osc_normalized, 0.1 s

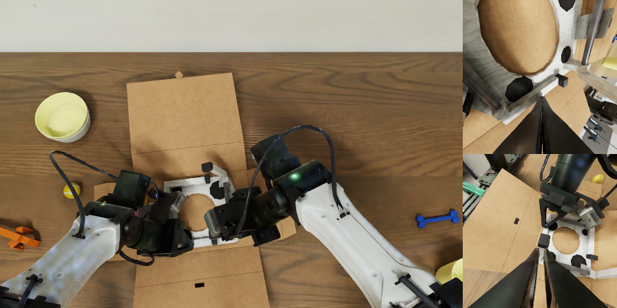R 272 12 112, -23 63 -74, 92 38 4, 9. L 254 94 32, -7 -62 -78, -4 -78 62, 0. Camera 151 3 818, 37 0 -93, 1 -100 0

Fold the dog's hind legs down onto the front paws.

[-0.003, 0.041, -0.025, -0.003, -0.009, -0.003, 0.82, 0.000, 0.000, 0.000, 0.000, 0.000, 0.000, 1.00]
